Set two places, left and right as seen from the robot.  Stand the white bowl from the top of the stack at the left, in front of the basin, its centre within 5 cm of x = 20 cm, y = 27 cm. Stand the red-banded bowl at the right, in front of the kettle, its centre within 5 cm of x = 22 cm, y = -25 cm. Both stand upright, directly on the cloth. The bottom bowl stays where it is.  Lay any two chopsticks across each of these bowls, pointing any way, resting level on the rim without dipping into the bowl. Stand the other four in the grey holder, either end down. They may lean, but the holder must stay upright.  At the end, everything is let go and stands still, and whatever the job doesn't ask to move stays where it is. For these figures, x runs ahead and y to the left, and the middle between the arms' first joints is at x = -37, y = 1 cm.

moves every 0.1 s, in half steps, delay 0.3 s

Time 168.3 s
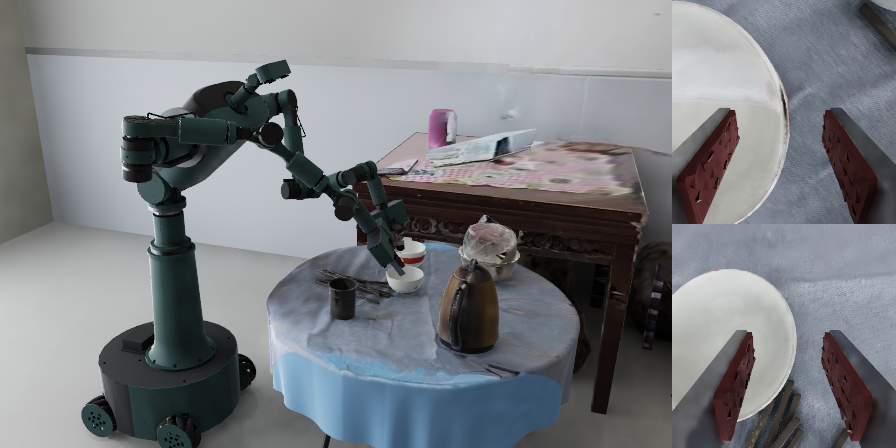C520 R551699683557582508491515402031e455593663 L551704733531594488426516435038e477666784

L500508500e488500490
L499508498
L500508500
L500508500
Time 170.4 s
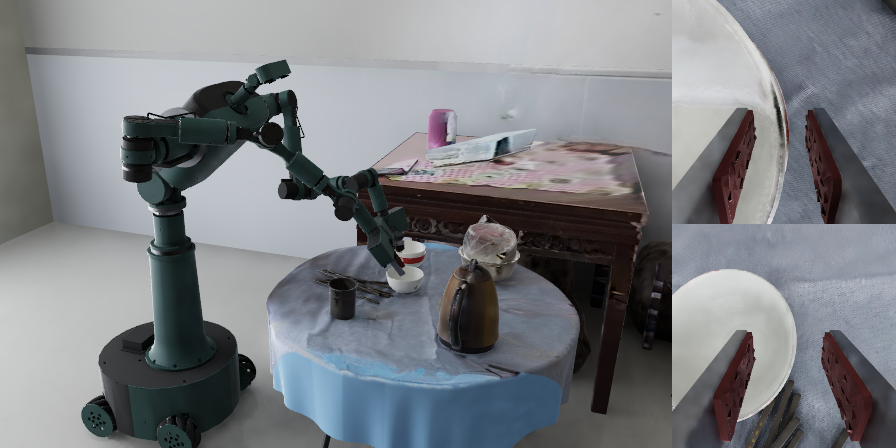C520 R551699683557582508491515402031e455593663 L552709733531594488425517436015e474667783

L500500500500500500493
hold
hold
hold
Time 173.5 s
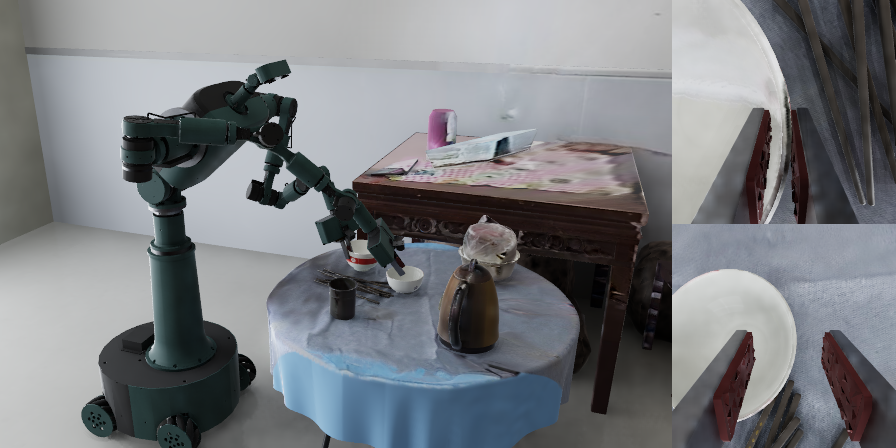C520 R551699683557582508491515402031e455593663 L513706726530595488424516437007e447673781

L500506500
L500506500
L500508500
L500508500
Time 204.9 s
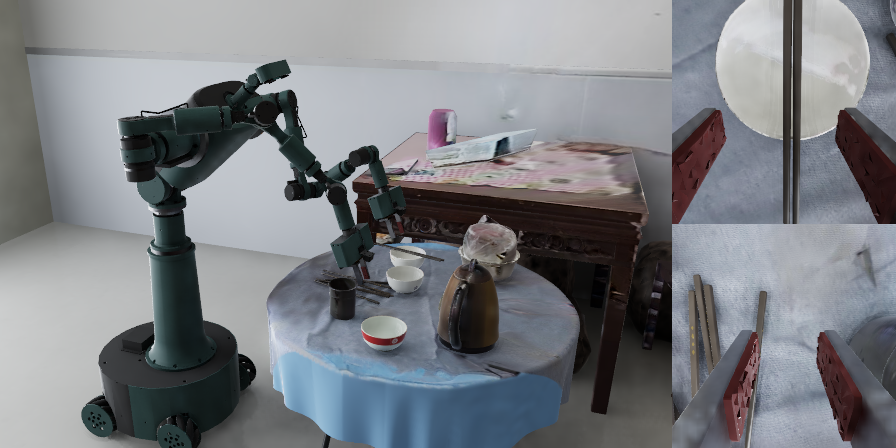C520 R521703675529595492449508414026e451580668 L554694746532592478443500418050e478669792

R483498564492494496500e479518537
R487496547492496496500e484512527
R492498526e492508513
R497500510e498502505
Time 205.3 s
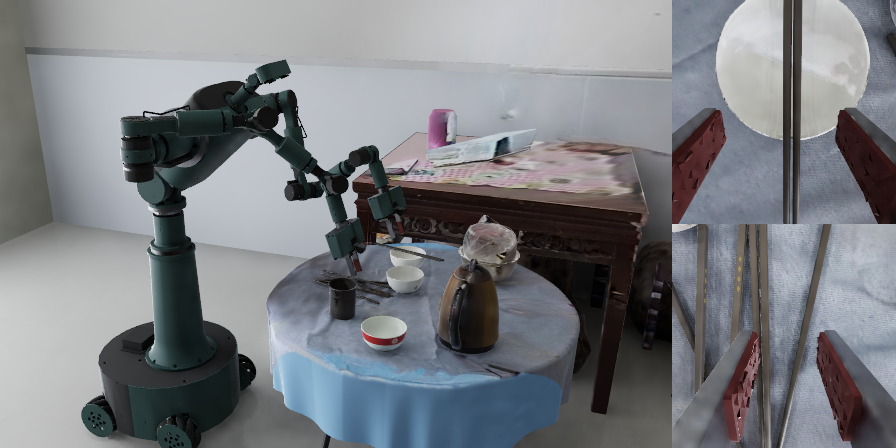C520 R517705693529595487454502411026e447586679 L554694746532592478443500418050e478669792

hold
hold
hold
hold
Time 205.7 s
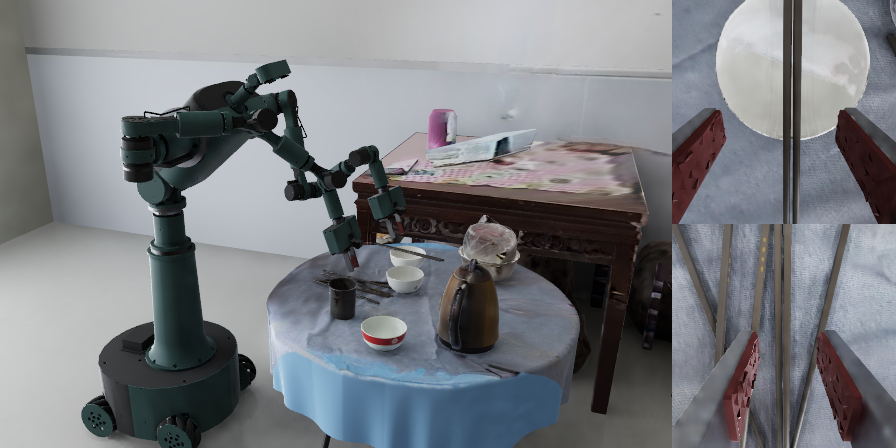C520 R515704698531594485455500410026e445588682 L554694746532592478443500418050e478669792

R500512500
R500524500
R501524502
R501522502
R500524500
R500522500
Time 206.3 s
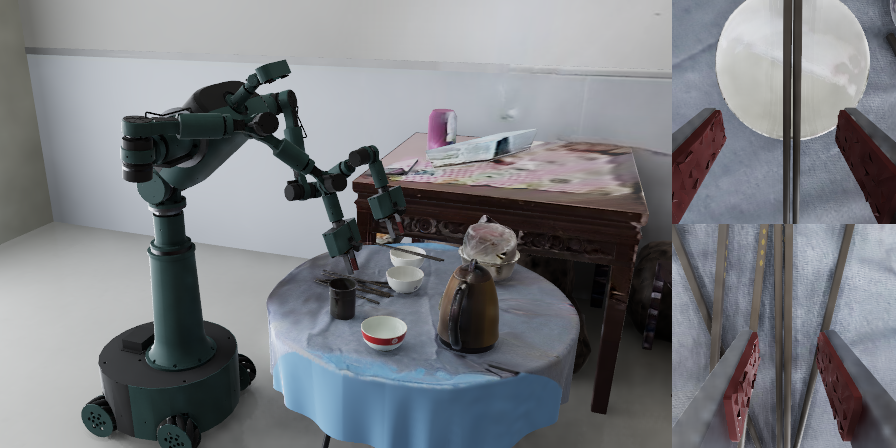C520 R515707698530594485456500410026e446590682 L554694746532592478443500418050e478669792

R498518501
R498518501
R500516500
R500514500
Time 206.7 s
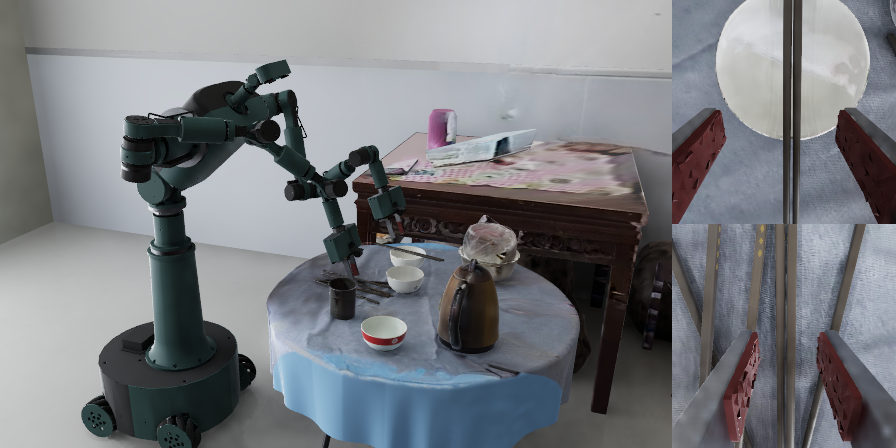C520 R516711699531594485456500410026e446594681 L554694746532592478443500418050e478669792

R500514500
R500512500e509510488
R500510500e509508488
R500510500
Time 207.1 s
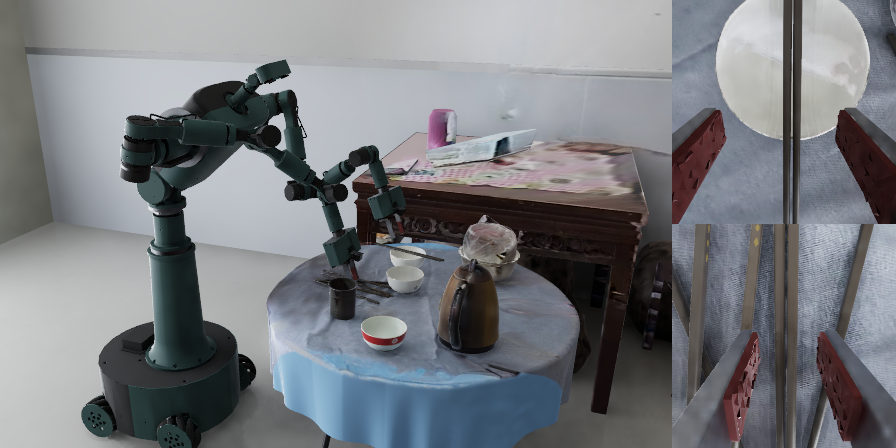C520 R515715699531594485456500410026e447598680 L554694746532592478443500418050e478669792

R498508501
R500508500
R500508500
R500508500
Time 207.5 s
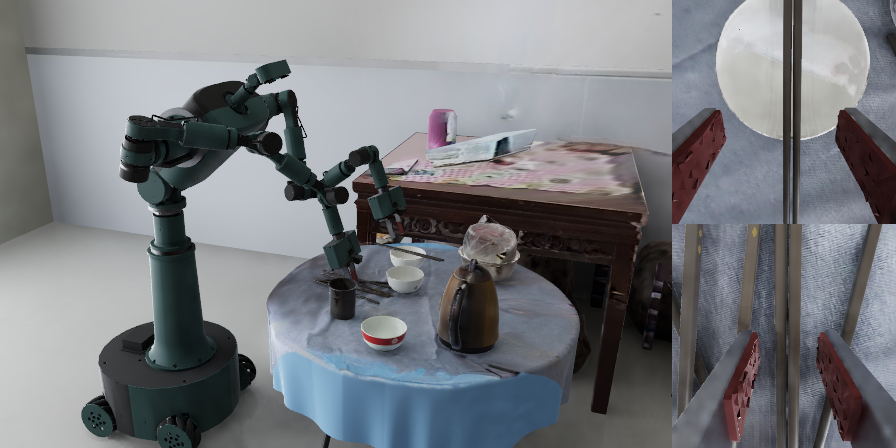C520 R515717699531594485456500410026e448600679 L554694746532592478443500418050e478669792

R500506500
R500506500
R500508500
R500508500
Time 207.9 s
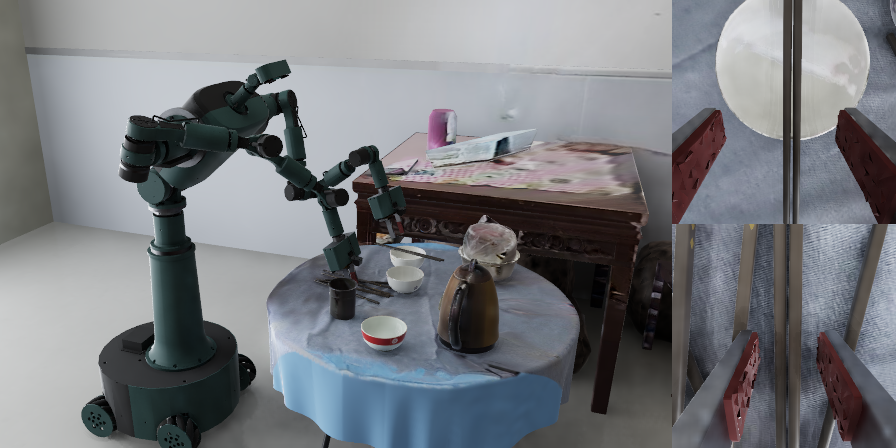C520 R515719699531594485456500410026e448602678 L554694746532592478443500418050e478669792

R500508500
R500508500500498500500
R500506500
hold
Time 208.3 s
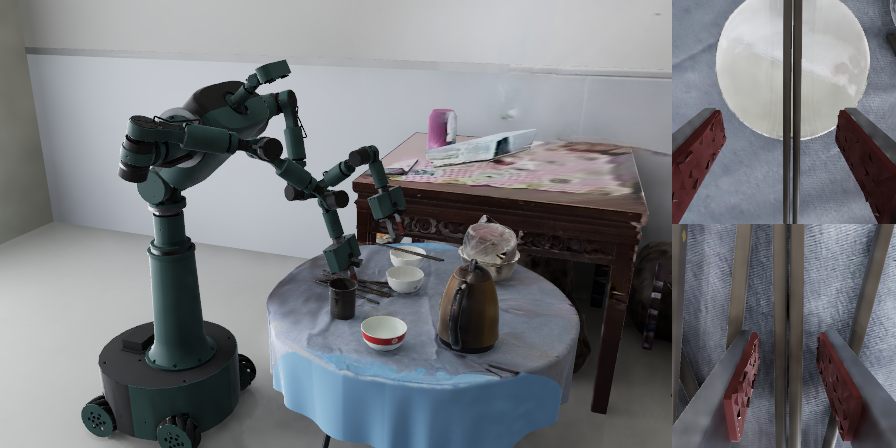C520 R515720699531594485456500410026e448604678 L554694746532592478443500418050e478669792

hold
hold
hold
hold
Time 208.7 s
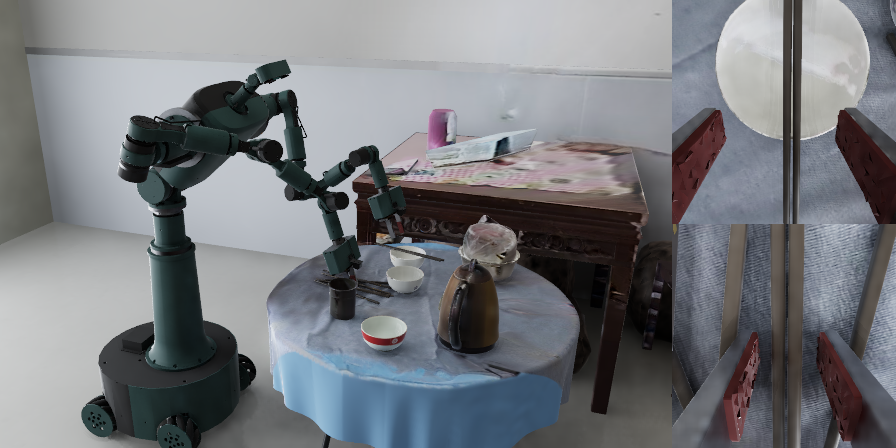C520 R515721699530594485456500410026e448605678 L554694746532592478443500418050e478669792

R500502500500500500474
R500502500500500500474
R500500500500500500488
R500500500500500500489
R500500500500500500489
hold
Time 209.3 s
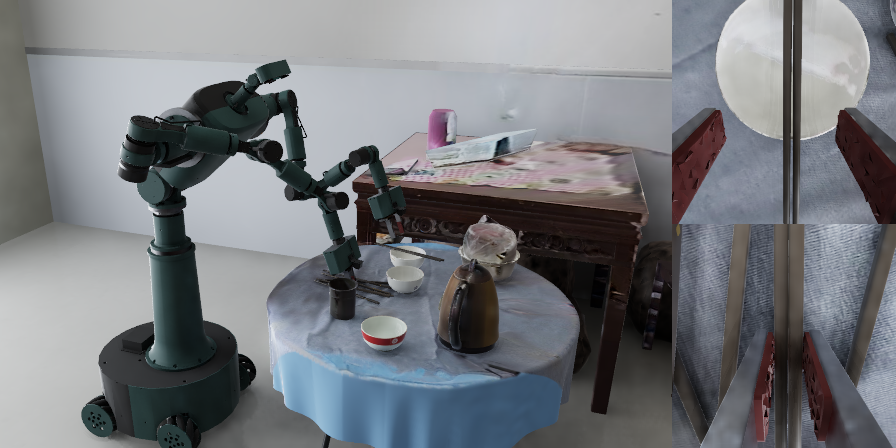C520 R516721699531594485456500410012e448604678 L554694746532592478443500418050e478669792

hold
R484486504
R469470509
R484448474500502500490
R503434439500504500490
R517432419499506498490
R522436415
R522438415500506500490
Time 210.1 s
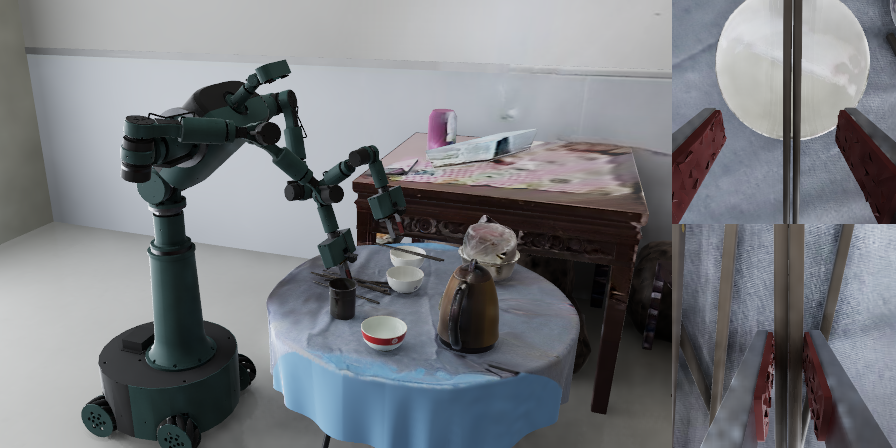C520 R511716698530594485456500410012e447594680 L554694746532592478443500418050e478669792

R523438417500506500490
R523438417499506498490
R521438418
R521440418502504499490
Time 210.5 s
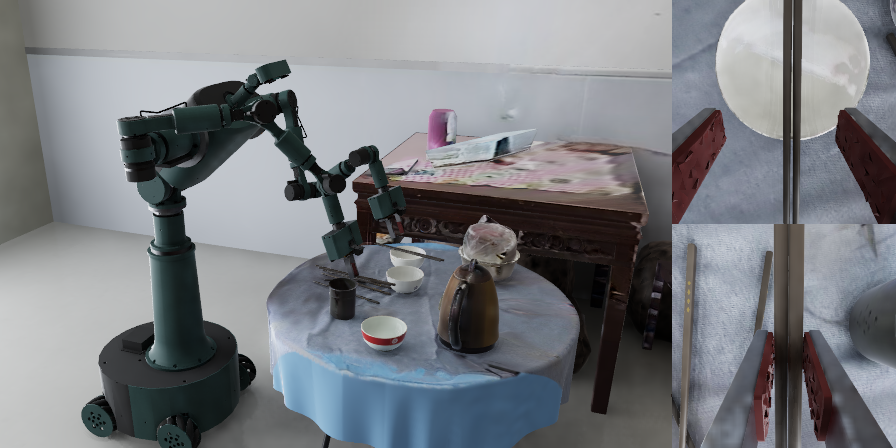C520 R516700678530594484453499412012e449577671 L554694746532592478443500418050e478669792

R523440417502506499490
R522438415500506500490
R521440418500506500490
R518446426
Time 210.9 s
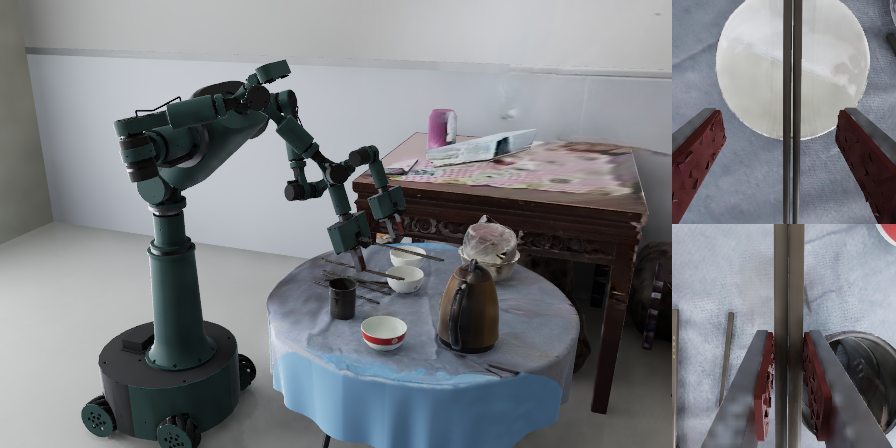C520 R521687660530594483450500414012e450565660 L554694746532592478443500418050e478669792

R516450433499504498490
R510472462
R504494492
hold
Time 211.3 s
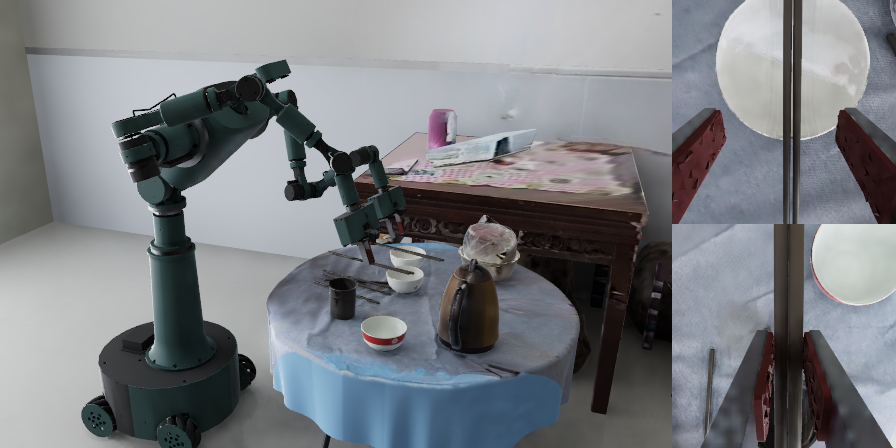C520 R525675643530594482447501415012e449558649 L554694746532592478443500418050e478669792

hold
hold
hold
R507516485e509514488
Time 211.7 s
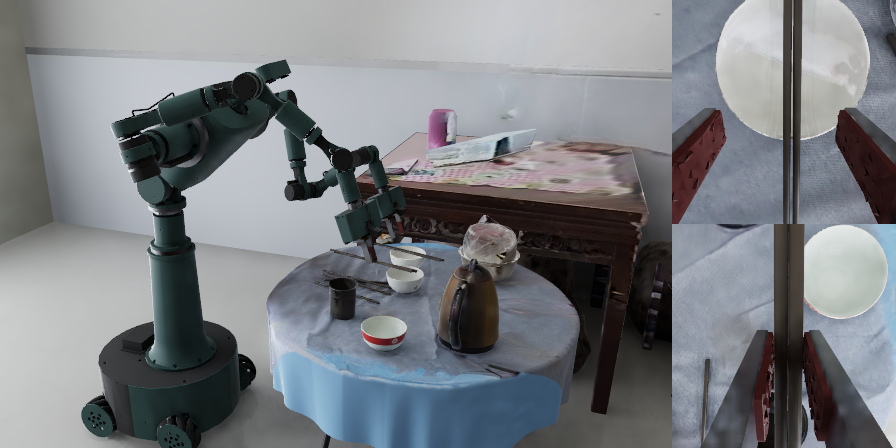C520 R526672640530594481446500416012e449556646 L554694746532592478443500418050e478669792

R527558445502504499490e528552466
R535606404504508499490e544594446
R529632381500508500490e543618437
R511630390496506501490e531616444
R497594429e517580464
R499538473e505532485
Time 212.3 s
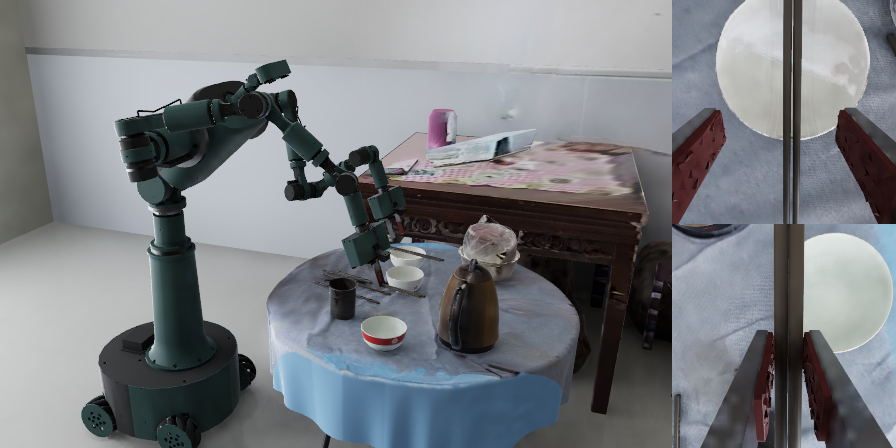C520 R531685629530594482444502417012e454567640 L554694746532592478443500418050e478669792

R501506496
hold
hold
hold
